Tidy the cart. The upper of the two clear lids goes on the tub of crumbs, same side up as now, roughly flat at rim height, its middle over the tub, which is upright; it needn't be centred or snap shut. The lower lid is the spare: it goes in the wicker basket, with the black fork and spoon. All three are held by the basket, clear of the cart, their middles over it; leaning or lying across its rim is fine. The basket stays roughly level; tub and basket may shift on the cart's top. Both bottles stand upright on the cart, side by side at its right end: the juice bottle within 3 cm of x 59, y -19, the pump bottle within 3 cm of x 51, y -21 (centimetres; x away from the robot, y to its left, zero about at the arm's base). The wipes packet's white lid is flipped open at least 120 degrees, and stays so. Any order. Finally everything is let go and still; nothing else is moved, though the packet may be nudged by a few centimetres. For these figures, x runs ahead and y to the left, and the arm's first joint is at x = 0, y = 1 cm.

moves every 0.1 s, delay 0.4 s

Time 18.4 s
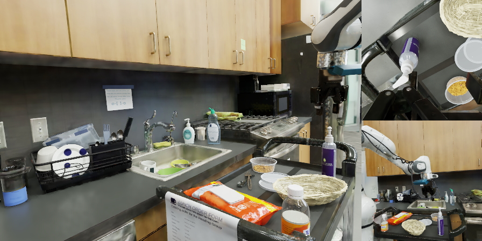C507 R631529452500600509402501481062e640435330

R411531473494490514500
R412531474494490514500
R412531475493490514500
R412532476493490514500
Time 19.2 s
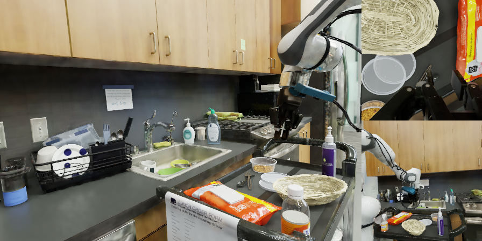C507 R579545435472596493410472466031e637434338

R435544492495492509500
R454552498497495506500
R474554504499497503500
R486552507
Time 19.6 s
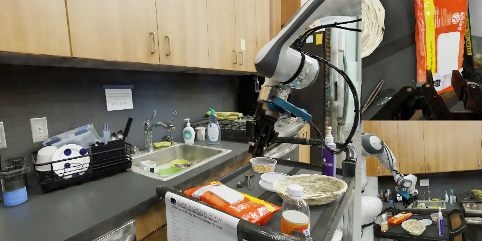C507 R553555425461590481419457460031e629435348

R491541508
R493531508
R493520507
R493513506
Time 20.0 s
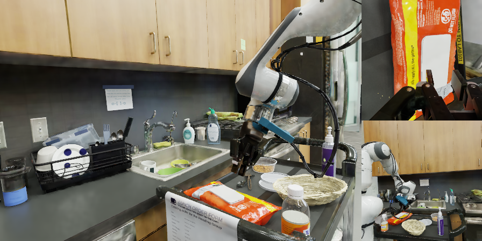C507 R540569421457587475424451458031e617438359

R493509505
R494506505
R495504504
R495502504
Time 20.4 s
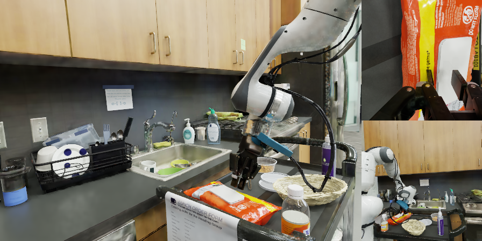C507 R540580422458587474424451458031e611442366

R495502504
R495502504
R496502504
R496502504
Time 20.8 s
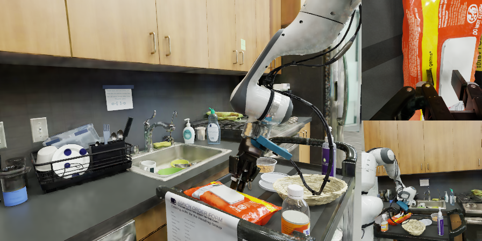C507 R539581422458587474424450458031e610443367

R496502504
R496502503
R497502503
R497502503
R497502503
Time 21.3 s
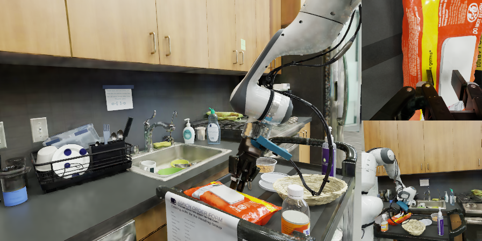C507 R539581422457587475424450458031e610443367

R497502503
R497502503
R497502503
R498502502
R499502501
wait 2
R497502499
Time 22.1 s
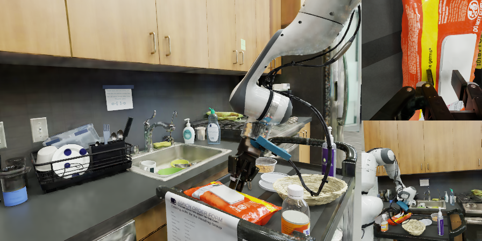C507 R538581423457587475424450458031e610443367

R494502497500498500500
R491502496
R490502494
R490502493
R490502491
R491502491
R493501492
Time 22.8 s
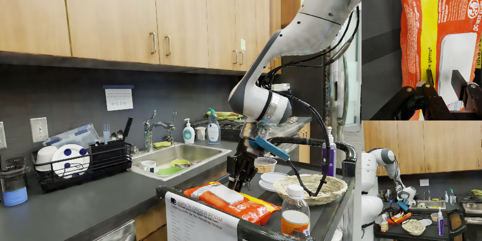C507 R537581423457587476425450456031e609443367

R494500492
R495498492
R495495492
R495493491
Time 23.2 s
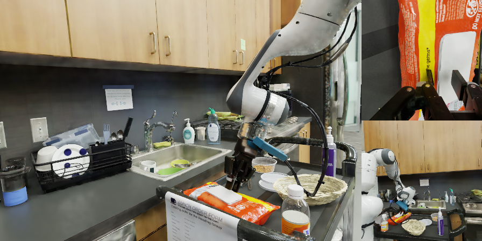C507 R535581423457587476426450455031e609443367

R495489491
R495486491
R494482489
R493477487
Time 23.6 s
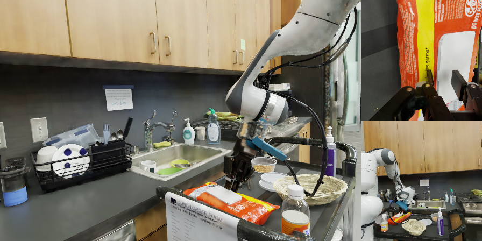C507 R534581423456587476426450455031e608443367

R492472486
R491468485
R488467481
R485468478497500499500
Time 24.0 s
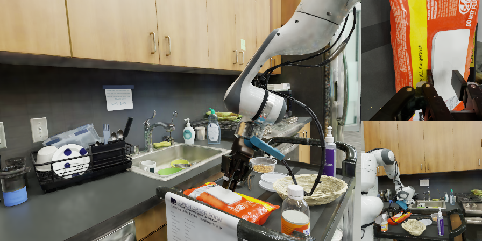C507 R532580422456587476426450455031e608443367

R481472475497500499500
R480476475497500498500
R481483476498500498500
R481488478498500498500
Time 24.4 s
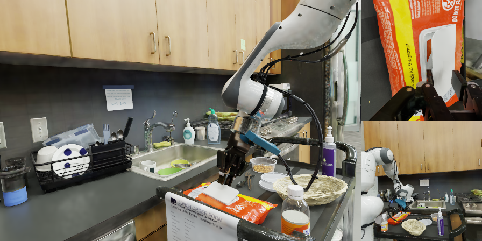C507 R528575421456587477426450455031e609442365

R483495480
R483501484
R486507487500502497500
R487511490500502498500
